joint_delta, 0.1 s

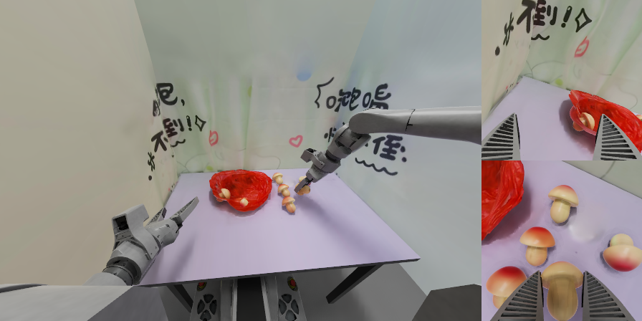R joints 30 -67 -111 -101 91 -59 1, 410 -281 75, 26 18 -95, 55 -83 0, 62. L joints 142 -17 -9 -168 -18 31 -12, 214 248 178, 94 -3 -35, 9 -94 32, 119. Base. Camera -116 28 583, 84 0 -54, 0 -100 -1

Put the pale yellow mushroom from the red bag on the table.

R481501493506489523503459 L500500500500500500500499 B500500500
